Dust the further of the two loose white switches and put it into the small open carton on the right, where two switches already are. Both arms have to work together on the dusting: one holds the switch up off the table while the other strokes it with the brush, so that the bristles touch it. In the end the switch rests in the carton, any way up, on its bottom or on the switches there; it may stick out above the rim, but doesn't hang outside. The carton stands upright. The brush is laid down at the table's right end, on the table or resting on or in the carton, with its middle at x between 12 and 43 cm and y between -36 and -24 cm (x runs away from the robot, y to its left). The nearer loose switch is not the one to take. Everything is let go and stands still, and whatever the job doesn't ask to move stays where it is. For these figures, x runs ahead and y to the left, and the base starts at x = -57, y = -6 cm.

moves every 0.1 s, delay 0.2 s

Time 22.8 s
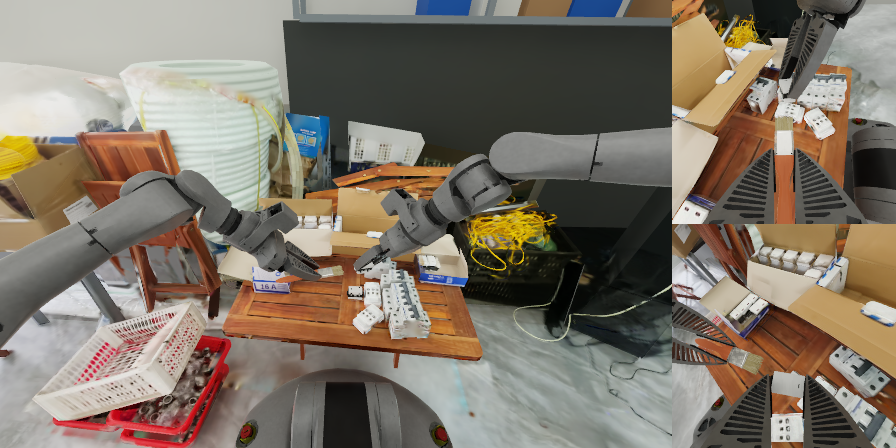C535 R522622380453583530580524555043e617532299 L491623374563574522526507404025e392557285 E500533

R557492505499512494490e514502480 L545500480498492501490
R557492505499512494490e512504481 L546499481498492501490
R557498503498512494490 L547499481498491501490
R557498504498512494490 L548500481498491500490
R555498516499513494490 L544499488499490502490
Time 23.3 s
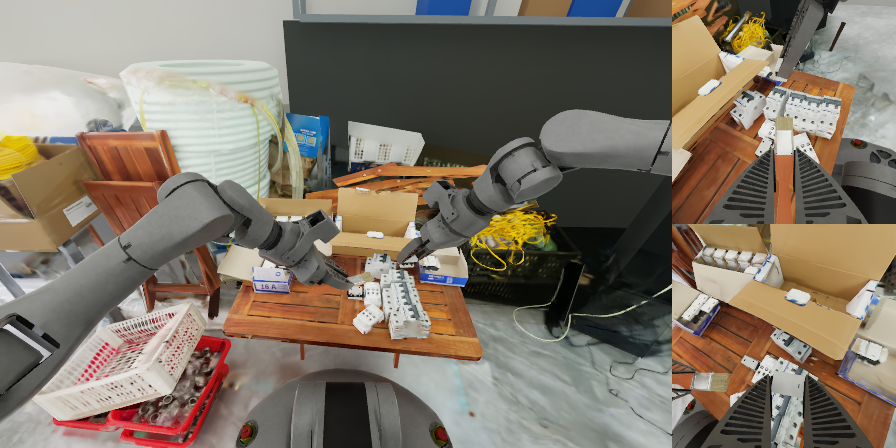C535 R550619382470588536591516537043e624531290 L512623364559575529539504408025e401567290 E500533

R554503523499513493490 L548499487499489503490e533493536
R544510534499513493490 L553500486499488503490e547503536
R535514541499512493490 L559500484499488504490e558510534
R526522540499511494490 L564501482499488503490e565511533
R521529537499509495490 L569501483499488503490e568505533
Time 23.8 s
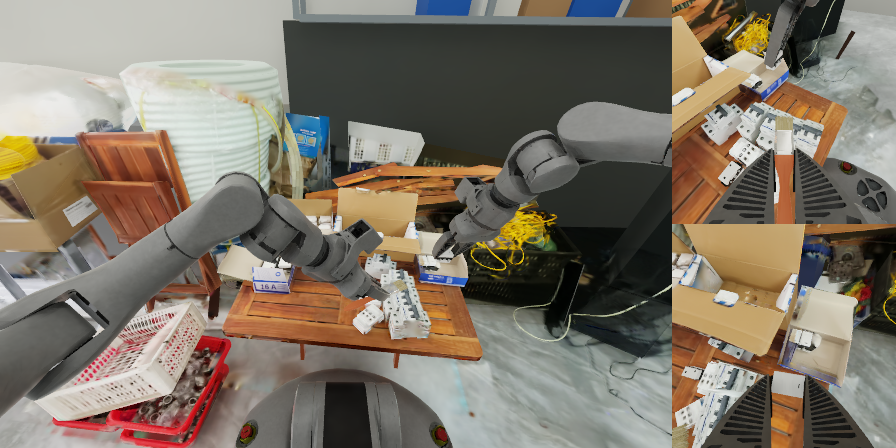C535 R575621392489592538599506516043e623531291 L530623358556576533549501413025e411566300 E500533

R512535523499506497490e481521519 L569501483499488503490e557463548
R506539512500503499490e488524509 L564500487500489502490e553418558
R503544501 L551494504502488502490e556399553
R501541500 L547490514504487501490e568403537
R501531500 L547491518505489500490e571431518
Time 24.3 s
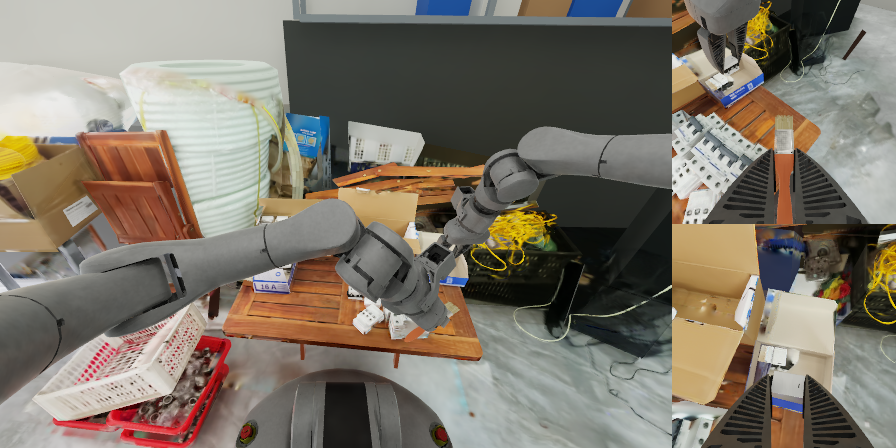C535 R583636404498593538600501505043e615537301 L559628344550580535560497420025e435556316 E500533

R501523500 L547494516505492499490
R501515501 L533513512502495500490
R501511501 L520528511501496501490e535499494
R502506502 L509533515e525499495
R502503502 L507527519501498500490
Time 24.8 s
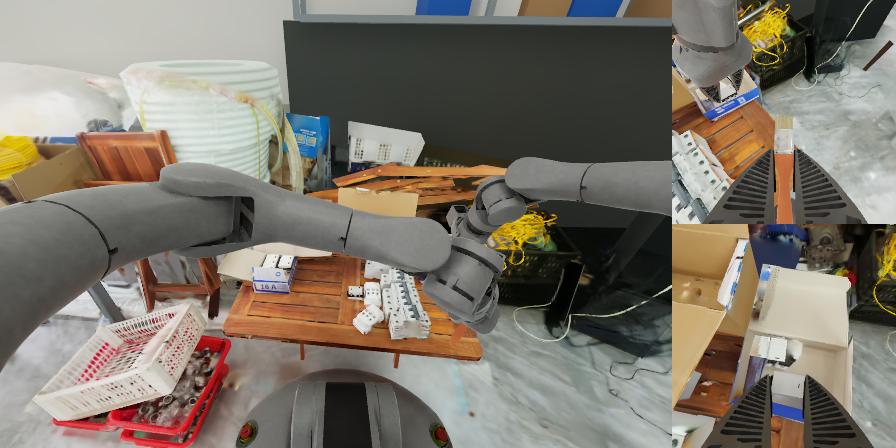C535 R582648403498593537600501505043e613543301 L578632348543579543572499430025e462535323 E500533

R502501502 L503527520
R502500502 L501529517501498500490
R502500502 L500523511
L499518505e509503497
L499512503e508499498
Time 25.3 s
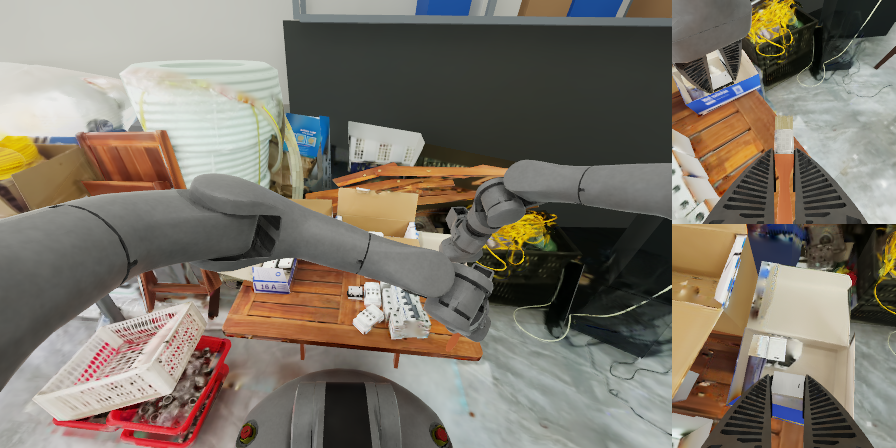C535 R583649404498593537600501505043e613543301 L581647354542579545574499433025e470538321 E500533

L500506504
L499503504
L498502503
L498501503
L498501503
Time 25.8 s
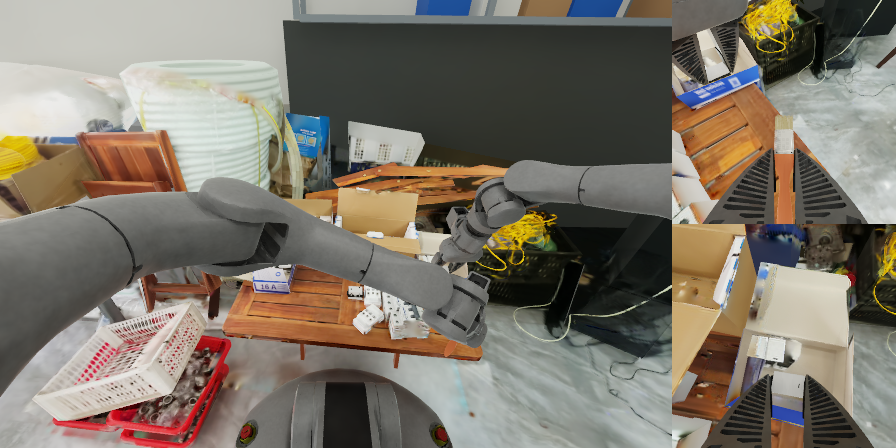C535 R583649404498593537600501504043e613543301 L581651355542579545574499433025e472539320 E500533

L499501503
L499501502
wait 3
R500500500500500500514 L500500500500501501520
R500500500500500500512 L500500500500501501520
R500500500500500500511 L500500500500500500519
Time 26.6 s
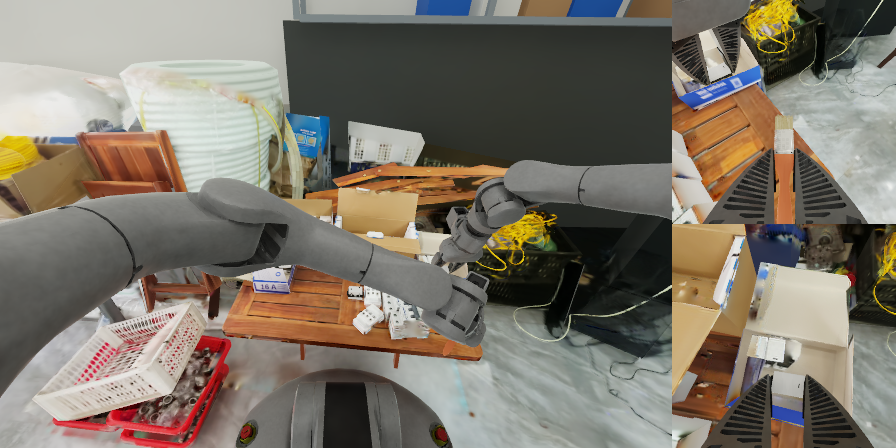C535 R583649404498593537600501504043e613543301 L581651355541579545574500433025e472539320 E500533

L500500500500500500505
hold
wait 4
R500490500 L500492500
R500480500 L500485500
R498464501 L498473498500501500500
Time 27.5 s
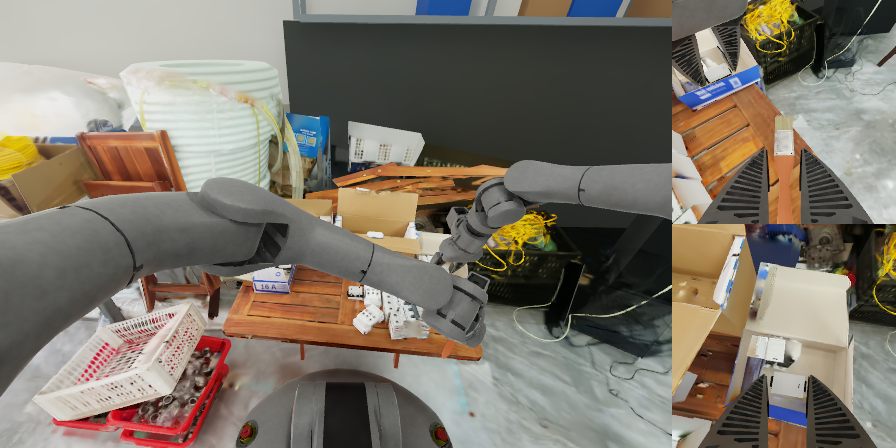C535 R583649404498593537600500504052e613543301 L581651355541579545574500433042e472538320 E500533

R498454502 L495466496500502500500
R503449501 L492459494500505500500
R507447499 L489457492500507501500e480460507
R508455499 L490464494500506501500e484462504
R507464500e503492498 L493471497500505500500
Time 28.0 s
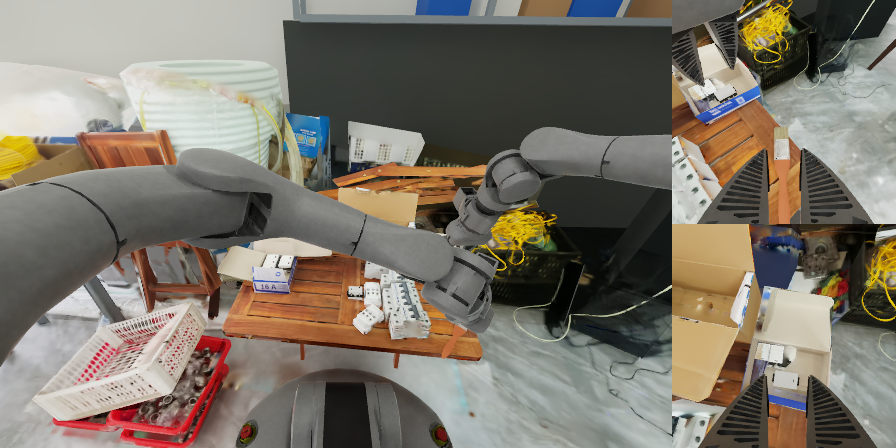C535 R584632403498593537600500504052e616536300 L580636353544579543571500429042e467530322 E500533

R503480500e501498500 L495485498
R501497496 L497495499
R499502496 L499500498
R499501497 L499501498
R498501497 L499501498
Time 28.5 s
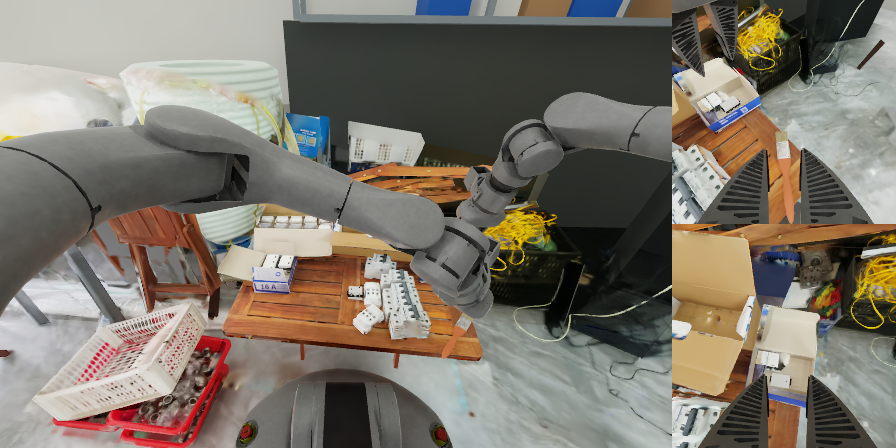C535 R587620404498592538600500504052e617533299 L577626352546579541567500425042e462520324 E500533

R498501497
R499501498
hold
hold
hold
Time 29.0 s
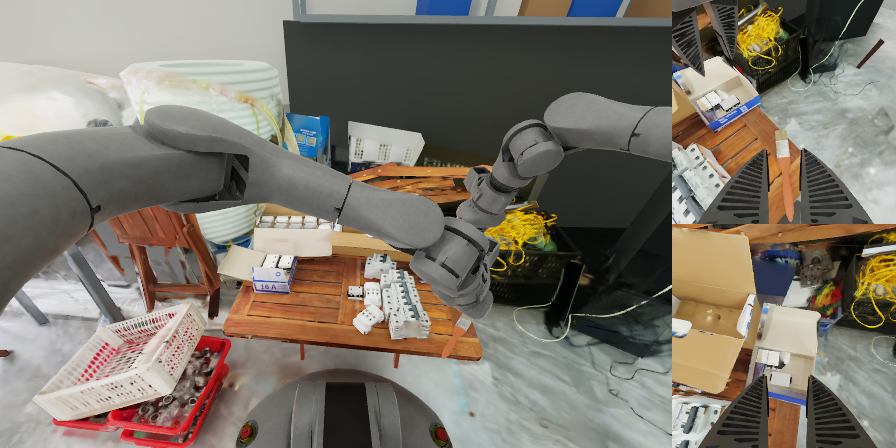C535 R587620403498593538600500504052e617533299 L577626352546579541566500425042e462520324 E500533

hold
hold
hold
hold
hold
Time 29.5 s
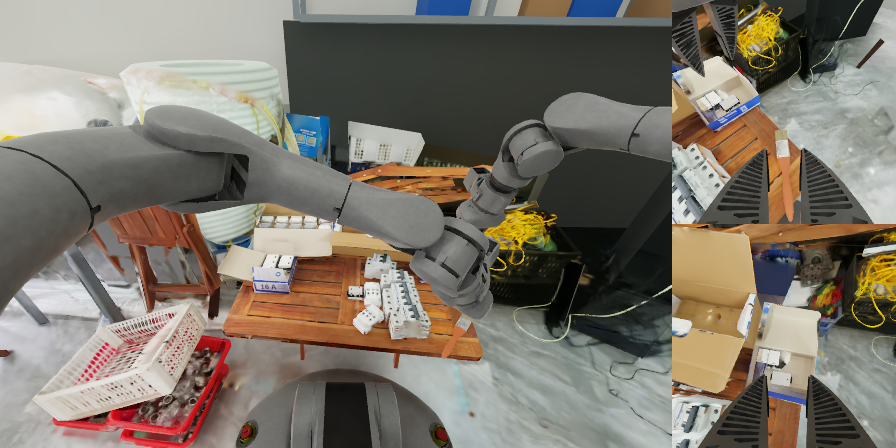C535 R587620403498593538600501504052e617533299 L577626352546579541566500425042e462520324 E500533

hold
hold
hold
hold
hold
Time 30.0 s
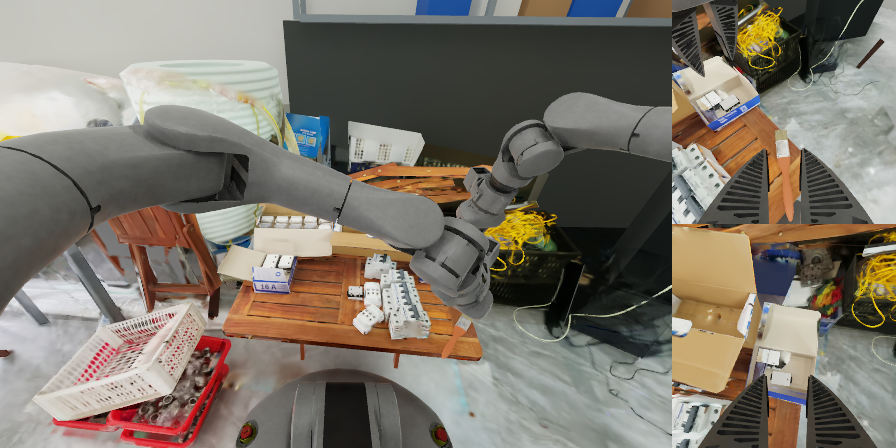C535 R587620403498593538600501504052e617533299 L577626352546579541566500425042e462520324 E500533

done
